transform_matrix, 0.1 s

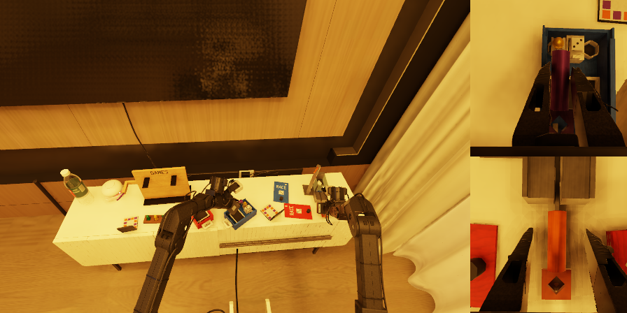R 523 -416 18, 62 -7 -79, -10 -99 1, 41. L 522 6 87, 40 -59 -70, -81 -58 2, 16. Camera -51 62 965, 70 -5 -71, -6 -100 1
right matrix: 0.781 -0.104 0.615 0.523 -0.076 -0.995 -0.071 -0.416 0.619 0.008 -0.785 0.018; gripper: 0.041
left matrix: 0.419 -0.815 0.400 0.522 -0.566 -0.580 -0.587 0.006 0.710 0.020 -0.704 0.087; gripper: 0.016

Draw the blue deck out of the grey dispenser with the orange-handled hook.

right matrix: 0.784 -0.097 0.613 0.524 -0.072 -0.995 -0.067 -0.415 0.617 0.008 -0.787 0.017; gripper: 0.040
left matrix: 0.418 -0.814 0.403 0.523 -0.566 -0.581 -0.585 0.006 0.710 0.016 -0.704 0.082; gripper: 0.000
